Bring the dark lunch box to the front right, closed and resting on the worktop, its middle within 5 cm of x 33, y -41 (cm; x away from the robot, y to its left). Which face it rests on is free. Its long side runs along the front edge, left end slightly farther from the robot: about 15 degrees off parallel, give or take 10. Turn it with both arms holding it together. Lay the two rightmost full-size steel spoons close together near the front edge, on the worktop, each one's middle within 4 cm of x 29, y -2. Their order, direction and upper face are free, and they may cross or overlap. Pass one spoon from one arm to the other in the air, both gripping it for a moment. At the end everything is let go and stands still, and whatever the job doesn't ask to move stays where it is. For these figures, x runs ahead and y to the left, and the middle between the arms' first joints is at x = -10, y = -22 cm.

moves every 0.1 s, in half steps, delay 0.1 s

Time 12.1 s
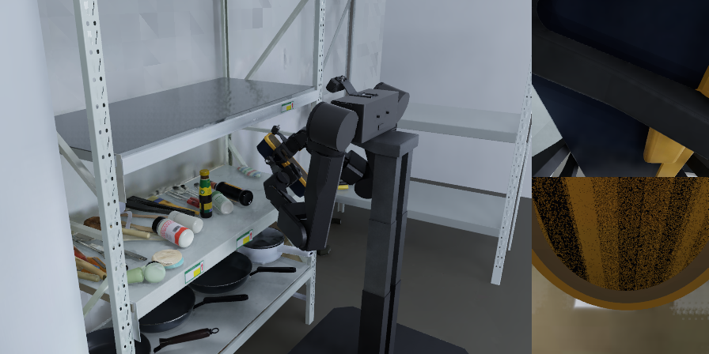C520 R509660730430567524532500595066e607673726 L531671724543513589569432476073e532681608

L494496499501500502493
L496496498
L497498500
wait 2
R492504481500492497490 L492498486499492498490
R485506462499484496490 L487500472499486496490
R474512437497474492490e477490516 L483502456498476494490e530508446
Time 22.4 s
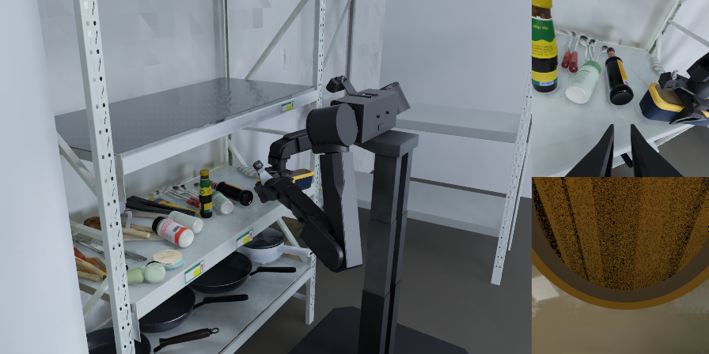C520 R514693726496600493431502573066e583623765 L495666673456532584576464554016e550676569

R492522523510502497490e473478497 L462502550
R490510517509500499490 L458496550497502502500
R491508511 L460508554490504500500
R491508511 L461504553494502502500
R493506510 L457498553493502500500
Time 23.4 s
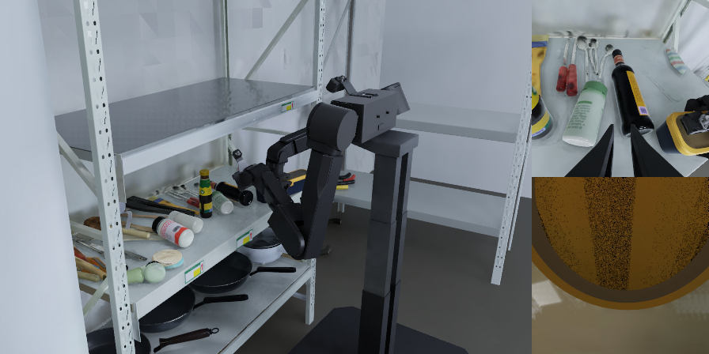C520 R513697729498600498432500573093e578619765 L476668694461549578580476555016e524678593

R502502503502500499508 L464502556485504496500
L467518556475506493500e450482571
R496482498505500506500e499478506 L459516569474508494500
R494462495508500514500e505472511 L454506570475506493500
R490436483511494522500 L460514561475506493500
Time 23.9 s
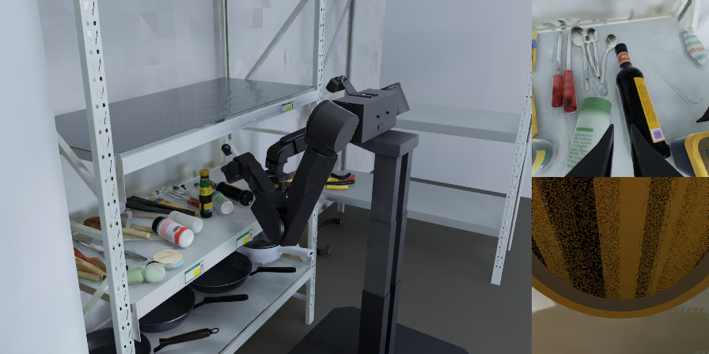C520 R512696729495600501434496575099e578618765 L465669706466564569582484556016e510672607

R484420477511494529500 L465520557475506493500
R484432477506494523500 L477518544481506494500
R484428475503492525500 L476516545484506495500
R485420479502492530500 L474520546480506492500
R492424481502492526500 L477516544483504493500
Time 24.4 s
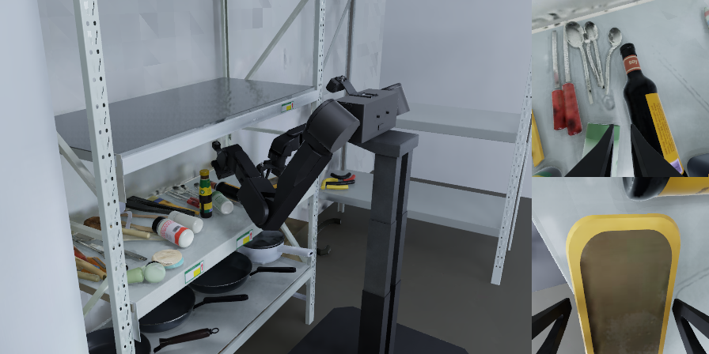C520 R510682724476597506434479572099e581614767 L457673715471577557584492554016e499663620

R506432471490492524500 L477516546484506495500
R520438453480490524500 L475530548478508494500
R528452460484492519500 L478530541480504492500
R533468461478492511500 L477532539483504493500
R536482461475494506500 L479544535483506493500
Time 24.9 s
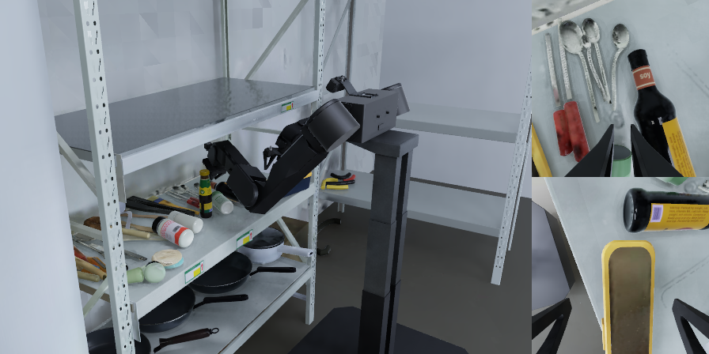C520 R512670716460592493434477571099e589612770 L449677724474585546586498551016e491654630

R536484474478496504500 L479548532481504491500
R523488481487496502500 L494528522490502493500
R515490487490498503500 L497524520493502493500
R512490486488496504500 L498524521492504496500e487466527
R516494491488496504500 L495522521492502496500e485462531
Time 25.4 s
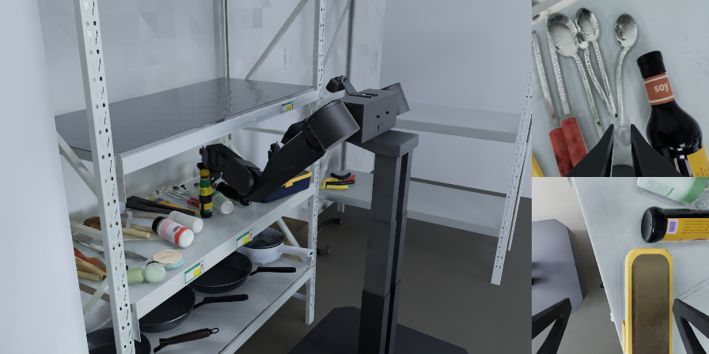C520 R516668713459589480432484572099e595612771 L444685727479590538587499550016e488646637

R514494492490498503500 L494512519493502500500
R514496495491498501500 L499514516495502496500
R510494493491498501500 L505516516495502496500
R509496496493500500500 L503512518495502496500
R509496496493500500500 L501508519495502496500
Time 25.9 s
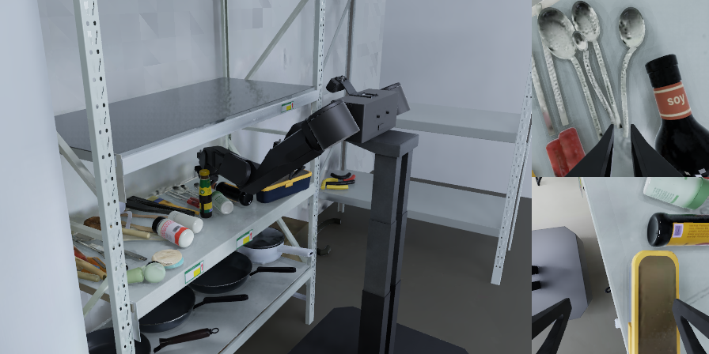C520 R517668712458587474431488571099e598612772 L441689729479592533587502549016e485641641

R510496497493500500500 L501506519
R507498500 L506504515
R504498499 L510504510
R505498496 L510500510
R505498496 L511498512
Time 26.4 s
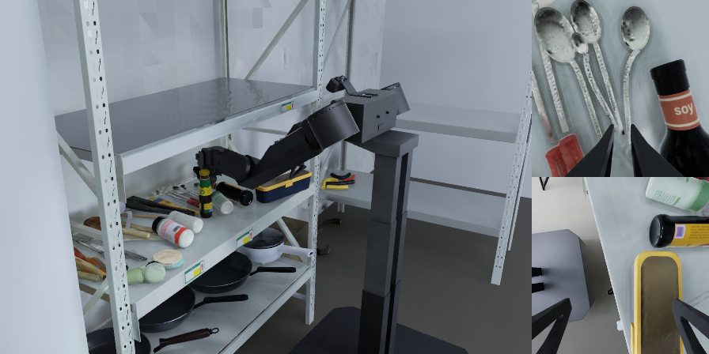C520 R518668712458586472431490572099e599612772 L440690730480593532587502549016e485638644

R505498496 L508496511
R504498499 L506496508
R504498499
R503498498
R502498496
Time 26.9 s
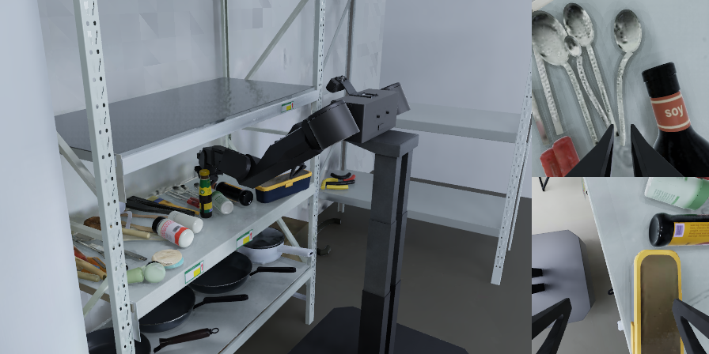C520 R518668712458586472432490572099e600612772 L441689731480593532587502549016e485638645

R502498496
hold
hold
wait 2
L498502504504500499500
L496504508507498500500
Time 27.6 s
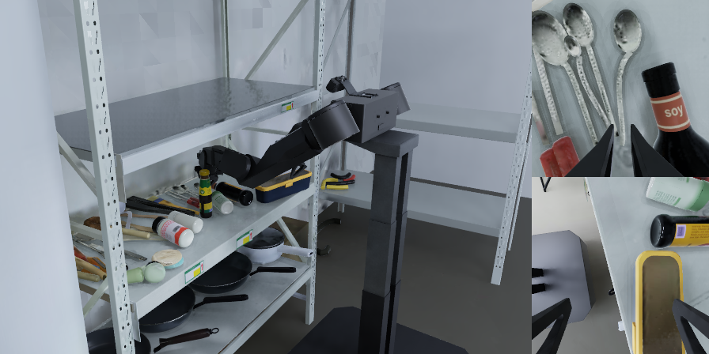C520 R518667712458586471431490572099e600612772 L441689732480592534587501548016e486638645

L491506509509494499500
L493508510512492499500
L491506509510492497500
L493508507510494497500
L492510506510494497500
